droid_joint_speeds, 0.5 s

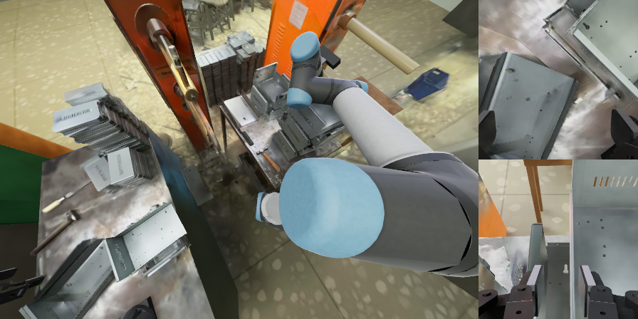R joints -221 -91 111 -137 -122 46, 413 -768 333, -5 -66 -75, -100 8 0, 28. L joints -204 -117 115 -89 -91 17, 328 410 326, 0 -2 -100, -66 -75 1, 85. Camera 151 -182 792, 31 -20 -93, -53 -85 0

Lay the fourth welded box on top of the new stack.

[-0.01, -0.02, 0.03, -0.01, 0.00, -0.01, 0.69, 0.00, 0.00, 0.00, 0.00, 0.00, 0.00, 0.00]
